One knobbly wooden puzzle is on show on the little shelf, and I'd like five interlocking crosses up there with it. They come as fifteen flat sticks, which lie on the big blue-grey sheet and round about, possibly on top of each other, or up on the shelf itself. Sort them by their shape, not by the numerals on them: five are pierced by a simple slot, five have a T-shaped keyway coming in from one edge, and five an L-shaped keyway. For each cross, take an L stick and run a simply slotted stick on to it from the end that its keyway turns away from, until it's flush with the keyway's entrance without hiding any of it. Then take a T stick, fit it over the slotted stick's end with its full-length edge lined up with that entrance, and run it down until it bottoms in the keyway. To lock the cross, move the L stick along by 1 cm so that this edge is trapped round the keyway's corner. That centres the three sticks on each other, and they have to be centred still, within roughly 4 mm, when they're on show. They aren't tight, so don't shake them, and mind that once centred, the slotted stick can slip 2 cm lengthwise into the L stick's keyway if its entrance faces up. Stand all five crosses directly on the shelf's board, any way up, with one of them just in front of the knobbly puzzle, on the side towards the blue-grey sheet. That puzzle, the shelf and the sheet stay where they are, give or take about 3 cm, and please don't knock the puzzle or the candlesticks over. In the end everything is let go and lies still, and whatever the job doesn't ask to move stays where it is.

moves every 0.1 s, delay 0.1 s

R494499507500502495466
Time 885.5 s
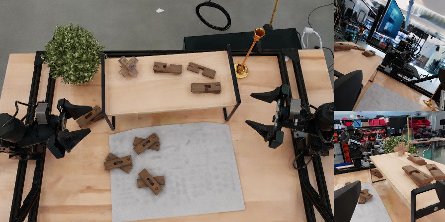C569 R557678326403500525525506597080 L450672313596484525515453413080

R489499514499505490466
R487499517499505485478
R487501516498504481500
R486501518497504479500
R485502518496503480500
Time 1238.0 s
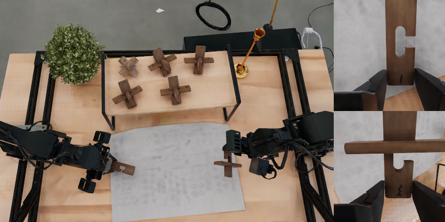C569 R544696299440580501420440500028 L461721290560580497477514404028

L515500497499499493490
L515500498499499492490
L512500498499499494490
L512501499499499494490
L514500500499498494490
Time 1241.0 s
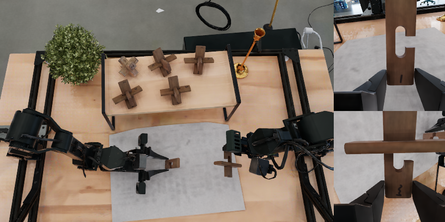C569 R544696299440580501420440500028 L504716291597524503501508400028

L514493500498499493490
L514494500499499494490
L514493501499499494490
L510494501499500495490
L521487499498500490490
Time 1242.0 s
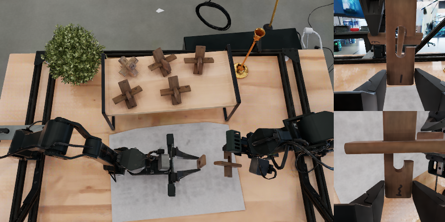C569 R544696299440580501420440500028 L527701290599490505505502400028

L510489496
L504496499
hold
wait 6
R498499500500497499490
R497498501499496498490
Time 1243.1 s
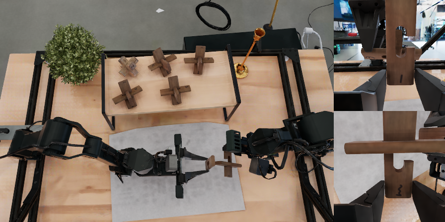C569 R544696299440580501420440500028 L531697288599489504504501400028

R495497501499496498490
R495498502499496498490
R497499501500497499490
R498499500
R498500499
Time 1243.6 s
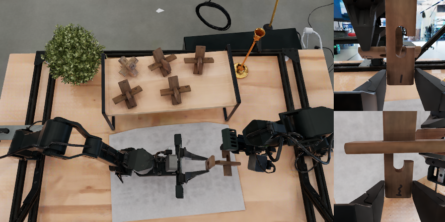C569 R542695299442581496419442495028 L531697288599489504504501400028

R497500501
R497500500
R496500500
R496500500
R498499500500500493490
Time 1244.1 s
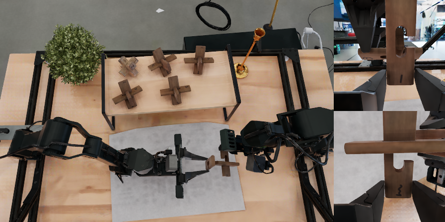C569 R541695299442582496419442495028 L531697288599489504504501400028

R499496500500500486490
R499495500500500488490
R500496500500500488490
R499496500500500486490
R500496500500500488490
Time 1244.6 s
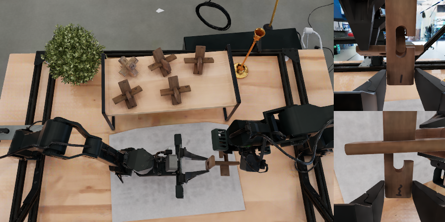C569 R541694299459591497409459495028 L531697288599489504504501400028

R499497500500500488490
R499496500500500487490
R499496500500500487490
R499496500500500489490
R498496500500500489490
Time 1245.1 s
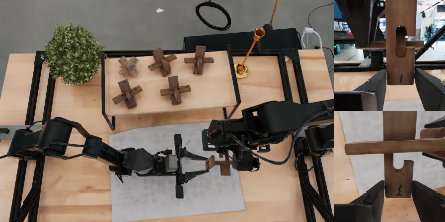C569 R541692299481598498402481495028 L531697288599489504504501400028

R498495500500500489490
R499496500500500491490
R498497500500499494490
R496497500500499496490
R495497500500500496490
